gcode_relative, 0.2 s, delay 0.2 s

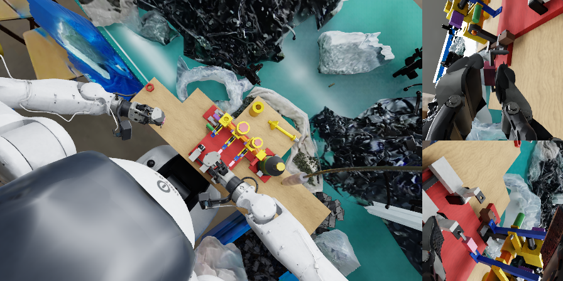R 226 -34 185, -5 89 -45, 31 44 84, 99. L 219 202 165, 44 -89 -15, -55 -13 -82, 10. Camera 241 -31 985, 6 6 -100, 69 -73 0

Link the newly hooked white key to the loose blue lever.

T1 G91 G1 X0.0 Y0.0 Z0.0 A0.0 B0.0 C0.0 S100.2
T2 G91 G1 X5.6 Y-23.4 Z-2.9 A1.2 B-6.5 C-5.0 S0.0
